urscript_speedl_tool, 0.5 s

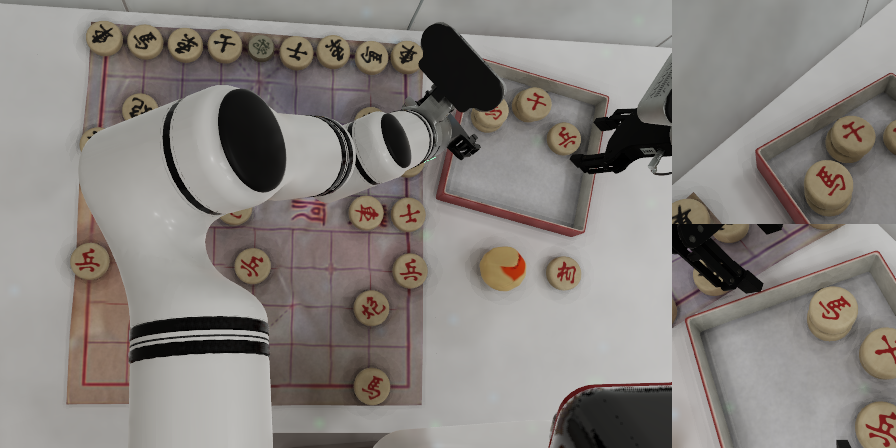R 433 798 254, -29 93 21, 58 0 81, 56. L 242 793 273, 44 82 36, 64 0 -77, 57. Camera 870, 11 98 17, 99 -11 0

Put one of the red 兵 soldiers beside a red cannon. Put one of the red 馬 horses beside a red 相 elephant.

speedl(in_tool([-0.025, 0.016, 0.009, 0.02, 0.00, -0.04]), a=5) # right
rq_move(19) # right
speedl(in_tool([0.017, 0.012, 0.036, -0.04, 0.02, 0.06]), a=5) # left
rq_move(19) # left
